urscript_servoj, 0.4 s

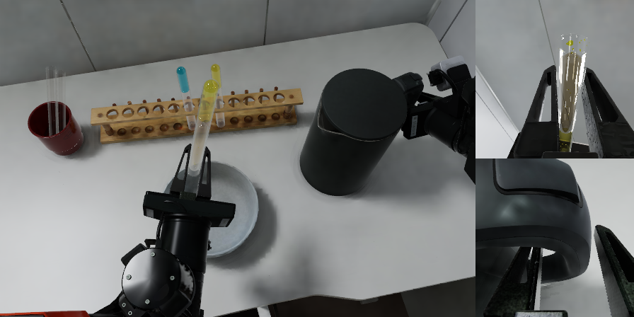R joints -9 108 -41 -42 18 -5, 453 -319 151, 84 19 -51, 20 -98 -2, 35. L joints -57 107 -30 -85 42 -163, 332 50 280, 97 -24 3, 23 96 19, 16. Camera 88 33 756, 43 -7 -90, -15 -99 0
servoj([-0.1568, 1.8930, -0.7120, -0.7259, 0.3070, -0.0829]) # right
rq_move(160) # right
servoj([-0.9947, 1.8649, -0.5293, -1.4822, 0.7294, -2.8448]) # left
rq_move(211) # left

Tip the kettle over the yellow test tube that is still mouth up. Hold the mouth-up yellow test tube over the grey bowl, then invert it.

servoj([-0.1894, 1.8039, -0.6252, -0.7160, 0.3356, -0.0952]) # right
rq_move(159) # right
servoj([-0.9947, 1.8649, -0.5302, -1.4822, 0.7285, -2.8448]) # left
rq_move(250) # left
